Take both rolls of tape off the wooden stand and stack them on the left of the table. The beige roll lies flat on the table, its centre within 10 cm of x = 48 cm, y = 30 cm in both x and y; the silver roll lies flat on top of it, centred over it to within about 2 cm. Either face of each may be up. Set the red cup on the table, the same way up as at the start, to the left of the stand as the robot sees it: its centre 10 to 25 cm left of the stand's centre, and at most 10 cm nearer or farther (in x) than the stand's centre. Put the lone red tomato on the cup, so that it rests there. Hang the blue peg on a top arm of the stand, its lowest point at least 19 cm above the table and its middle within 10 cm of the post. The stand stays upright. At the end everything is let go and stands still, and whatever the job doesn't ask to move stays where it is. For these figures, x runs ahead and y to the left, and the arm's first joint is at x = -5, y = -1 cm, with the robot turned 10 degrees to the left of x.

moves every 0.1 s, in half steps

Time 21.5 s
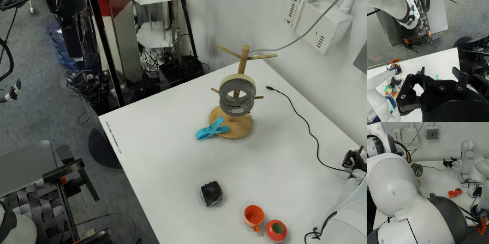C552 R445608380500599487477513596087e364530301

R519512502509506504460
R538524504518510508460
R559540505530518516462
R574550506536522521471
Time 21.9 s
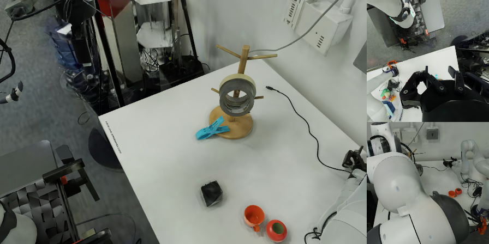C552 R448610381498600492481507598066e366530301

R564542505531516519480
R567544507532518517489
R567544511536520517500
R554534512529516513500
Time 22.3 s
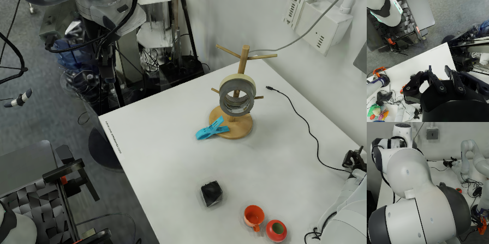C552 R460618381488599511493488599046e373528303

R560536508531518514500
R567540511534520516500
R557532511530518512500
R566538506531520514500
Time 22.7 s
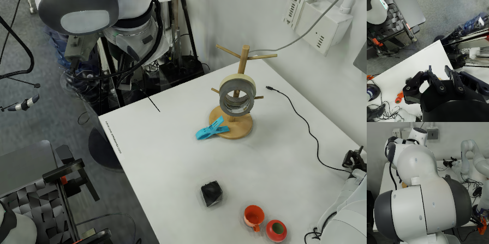C552 R468624382483595527504473596046e381526305

R571542509533522515500
R560534508528518511500
R567540507530522512500
R575542510534524513500
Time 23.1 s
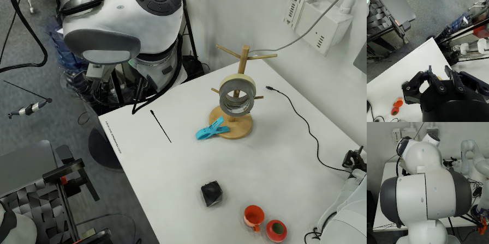C552 R475629383480590540515462592046e388526307

R564532510528520511500
R574536506527522513500
R584538510532526512500
R574528512526522510500
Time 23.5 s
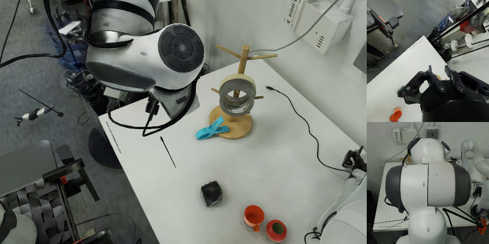C552 R484636383480580557530450581046e398526310

R582534509528524511500
R587538512530526512500
R576530511524522509500
R583536507526524510500
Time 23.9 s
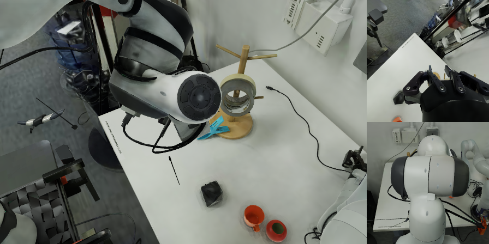C552 R493641384483572567542443571046e407528313

R588538510529528513500
R575528510526524510500
R580534508527524513500
R586534509529526513500
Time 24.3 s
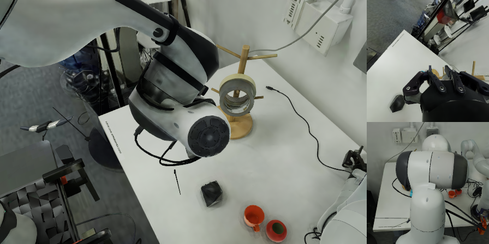C552 R503648385490562578556438556046e419532317

R575526510526522510500
R581532506528526511500
R586536509530528512500
R575528508524524509500
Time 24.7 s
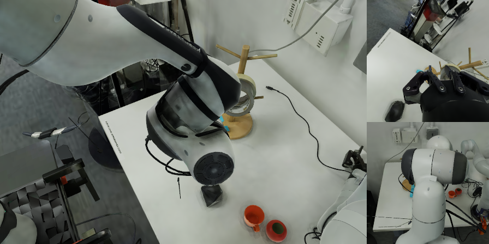C552 R511653385497553585565437542046e427536319

R574530506524524509500
R572526507523522508500
R567520507521522507500
R561518506519520507500
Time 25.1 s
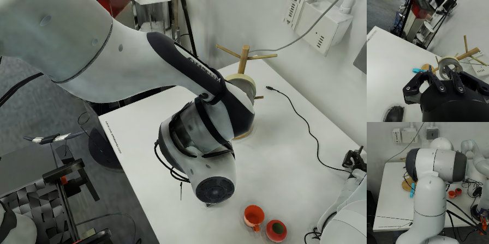C552 R520658386505545589573437528046e436541320

R546508506514512504500
R541506508514510504500
R539502507513510501500
R537500506513510501500
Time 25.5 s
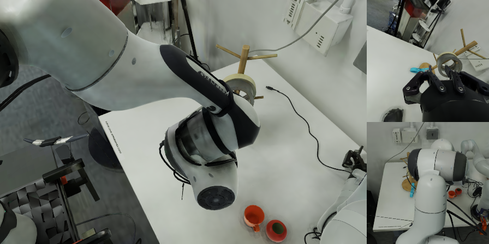C552 R524661386509541591576438520046e440544321

R534502507512510503500
R532502506512510503500
R532502506512510503500
R532502506513510501500
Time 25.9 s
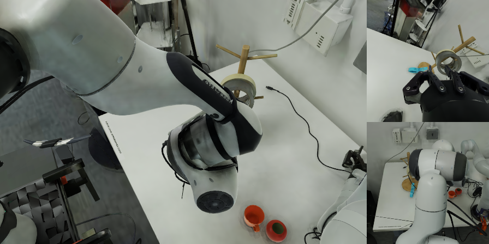C552 R527662386513539591578439515046e442546321

R529498504511508501500
R522496504509504500500
R518494504507502499500
R518490504505502498500
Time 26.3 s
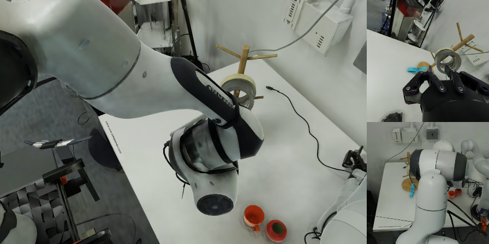C552 R529663386514537592579440513046e443547321

R515490505505502498500
R515490505505502498500
R512494503
R508498502
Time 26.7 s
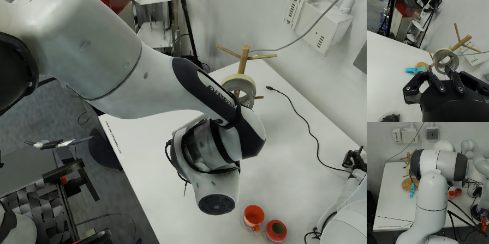C552 R530662387515536592579439511046e444547321

R504500500
hold
hold
hold
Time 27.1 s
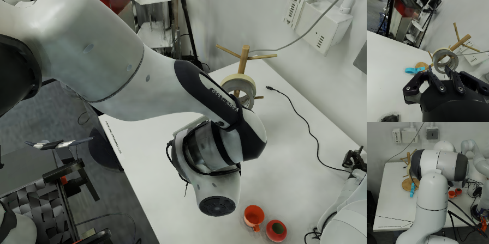C552 R531662387515535592579439510046e444548321

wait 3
R504512520
R508524541502496501500
R510532555
R513536559
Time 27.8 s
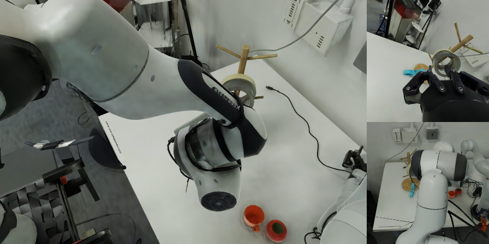C552 R531664391514533593578439510046e446550322

R513536552
R513532543
R513526535
R512522527
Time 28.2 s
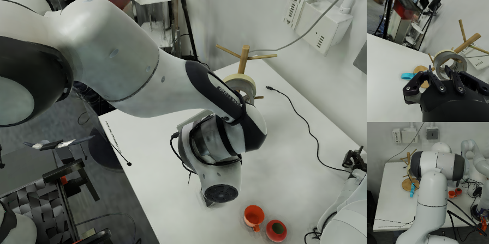C552 R532667398513531594579439510046e449553324

R509520524494500499500
R508520521494502499500
R508520521494502499500
R508520521494502499500
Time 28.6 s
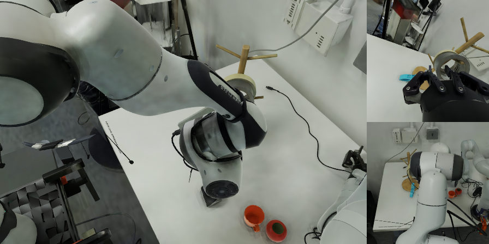C552 R533667401513531594579439510046e450555325

R507518519492502498500
R506516511492502498500
R506514507492500498500
R503514503494500499500
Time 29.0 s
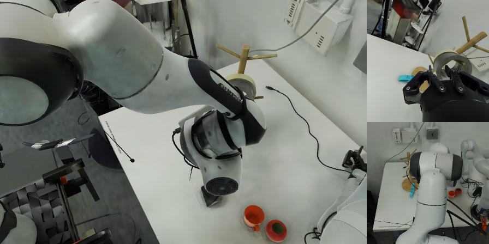C552 R533668402513531594578438510046e450555326

R504514502494502499500
R502514501494502499500
R501512503494500499500
R501506503
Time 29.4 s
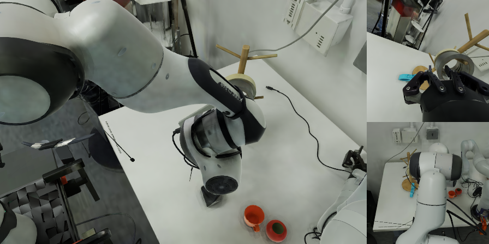C552 R533669403513533594578439511046e450556326

hold
hold
R502500496
R500500496
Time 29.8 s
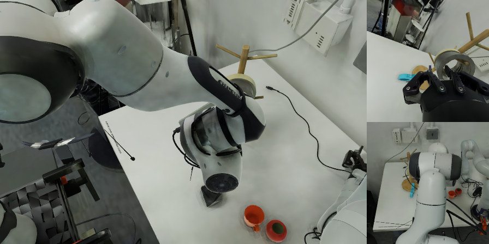C552 R533670403513534593578438511046e450556327

hold
hold
hold
hold
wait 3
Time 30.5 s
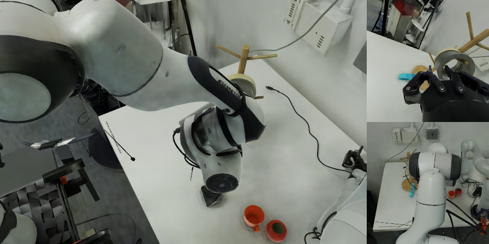C552 R534670403513534593578438512046e450556327

R498496499501500503460
R496494498501500503460
R496492500501500503460
R494488499502498501466
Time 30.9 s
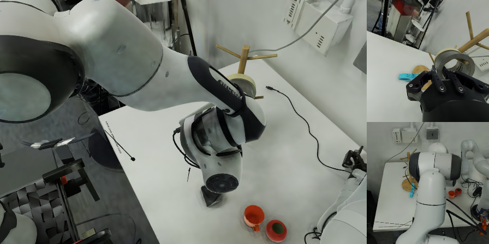C552 R534670403513534593578439511021e450556327

R494488499500498500475
R494488499500498500484
R495490497500500500487
R495490497500500500487
R493482492500500500487
R491472487
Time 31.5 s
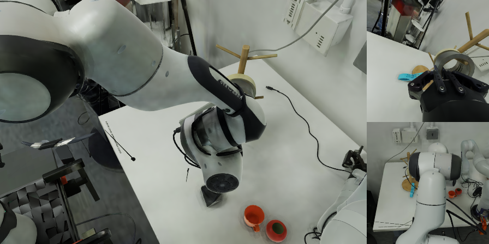C552 R534669403513534593578438511014e450555327

R486464463
R479456442
R472452419
R466448407
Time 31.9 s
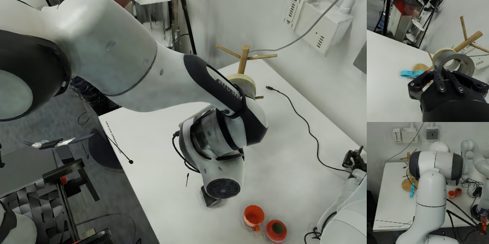C552 R533666396514535592578438512014e447552325

R464450411
R449474419489498506490
R436498429474496508490
R444502454477496507490
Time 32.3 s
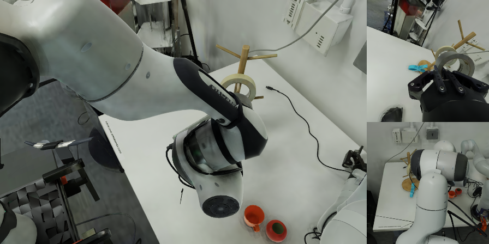C552 R529665383512541590579441517014e443547321

R442516464468496507490
R440530468459496508490
R434544467450496508490
R433548469446496506490
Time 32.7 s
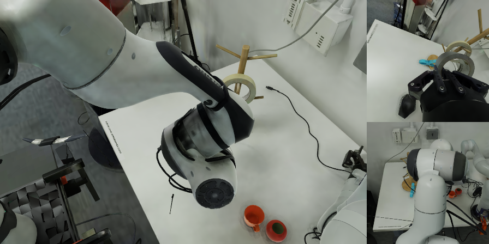C552 R522671378508559580581449530014e438543322

R432548471446494506490
R434548472447494504490
R436548471446494503490
R439550470446494502490
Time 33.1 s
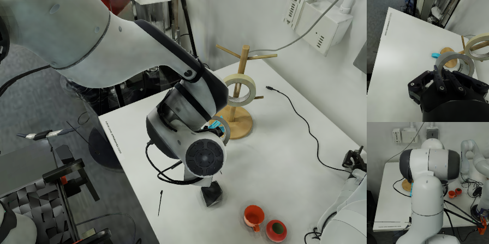C552 R513680375503580560581462545014e434541326

R442550473446494502490
R444550474446494502490
R446552475447492500490
R449554477447492500490
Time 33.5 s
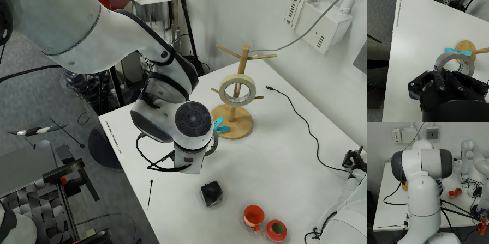C552 R506688372500593536579478556014e430541333

R451562477445492499490
R453568478445492499490
R463574481454492499490
R473572483466494497490
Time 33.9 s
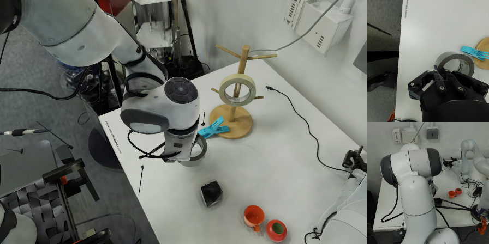C552 R498697370499599512577494563014e428544342

R484566482475496497490
R493556481479496497490
R500538485486496498490
R506532492492496498490
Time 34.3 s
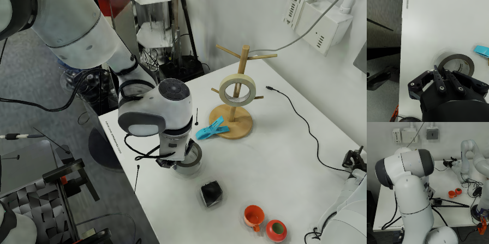C552 R495704368499600502577499564014e428548348

R508528497
R508526497
R507528499
R506528501
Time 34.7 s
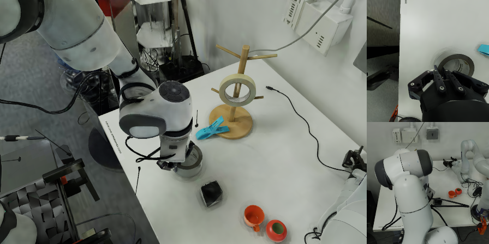C552 R496707368500600500576500565014e429550350

R504530502
R503528503
R502522505
R504516506
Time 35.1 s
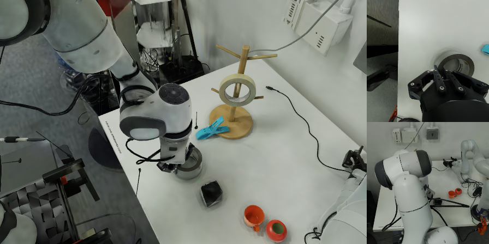C552 R496709367500600499576501565014e430552352

R504512506
R504510506
R502510505
R503508503
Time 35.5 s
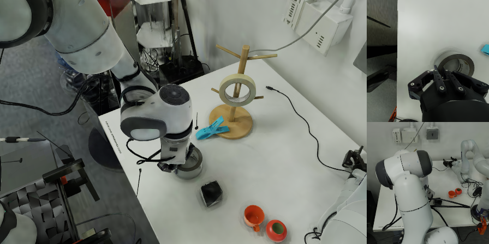C552 R496710368500600500576500565014e431553351

R501506503
R502504501
hold
hold
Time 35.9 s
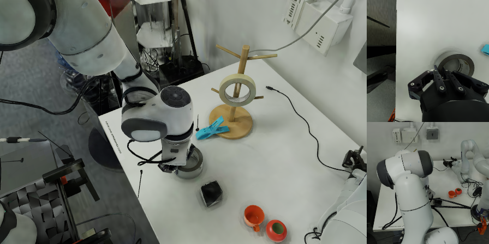C552 R497710368500600501576500565014e432553351

hold
hold
R498500499498500499533
R498500499498500499533
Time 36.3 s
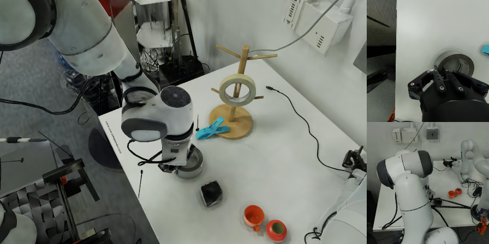C552 R497710368500600501576500565014e432553351

R498500499499500502532
R497500501499500502523
R497468501499500502515
R497438501499500502506
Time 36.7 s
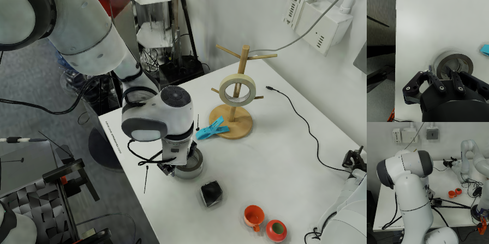C552 R497710368500600501575499566047e432552350

R504408506512504503500
R506386511523506506500
R507396514538508509500
R508414512548508511500
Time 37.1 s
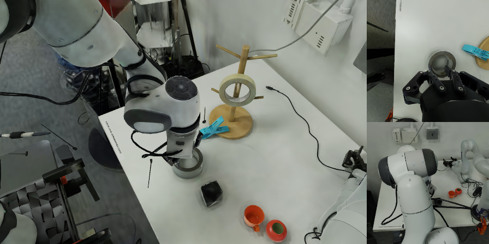C552 R502698372501599512577492563047e430547344

R511436514552508511500
R516450518553506509500
R525454531554506507500
R534454545556504508500
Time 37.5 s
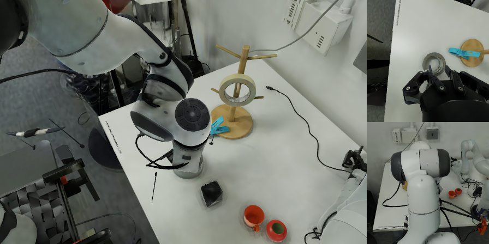C552 R505692374499593538581479555047e433544334

R546450554557504506500
R554448556556506504500
R564452558556506504500
R566456561554506503500
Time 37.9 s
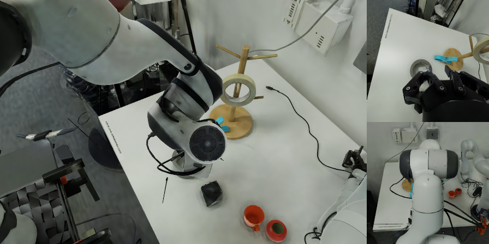C552 R513683382499578562583466544047e438544328

R550474545539504502500
R548476544539504502500
R548474549543504502500
R550470549550504501500
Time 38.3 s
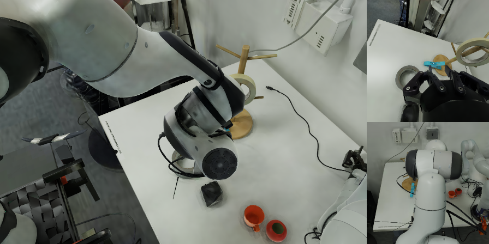C552 R521678389501563577584457534047e443548325

R554470545553506500500
R549476536553508500500
R545480532554508498500
R537484530554508498500
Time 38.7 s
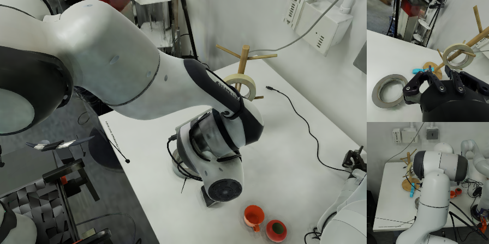C552 R528673394506541591584449517047e450554321

R530488529554508498500
R527492546552508498500
R526496563547508498500
R520500553533504500500
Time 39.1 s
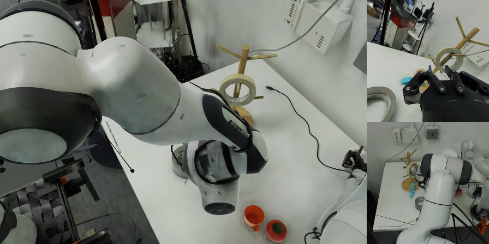C552 R532672400512517598583444499047e457562318

R513504557519500502500
R510502555510498502500
R508500554507498503500
R504502544
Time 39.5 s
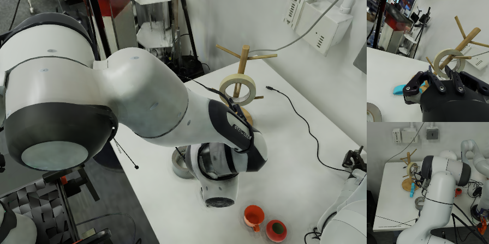C552 R534671408513510599583444495047e460567319

R500508538
R500512533
R499514530
R500516529
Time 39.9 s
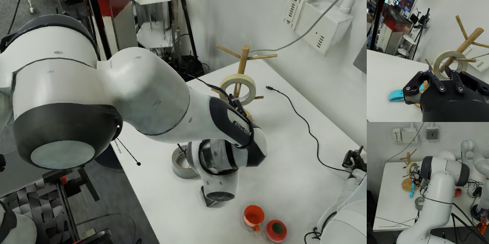C552 R534671412512508599582444494047e461568320

R500516529
R500516529496500505500
R500516529496500505500
R498514523496498505500
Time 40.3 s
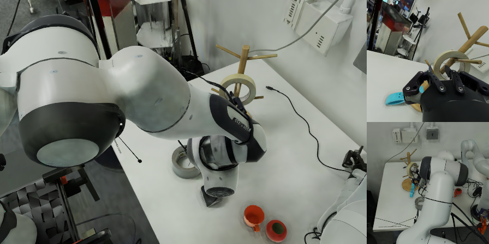C552 R535671415513508599582444494047e461569322

R497514516496498505500
R497514512496498505500
R497514507496498505500
R497514507496498505500
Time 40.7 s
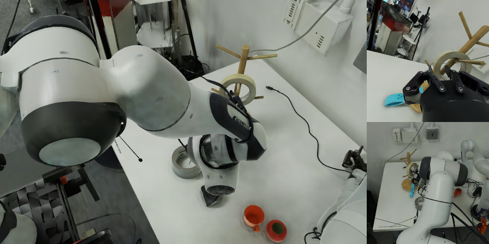C552 R535671416513509599582443494047e461570322

R495514506496498505500
R495512506497498505500
R495508506
R498504504
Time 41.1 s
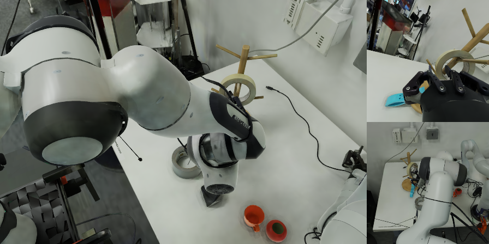C552 R535673417512510599583444495047e461570323

hold
hold
hold
R497500497
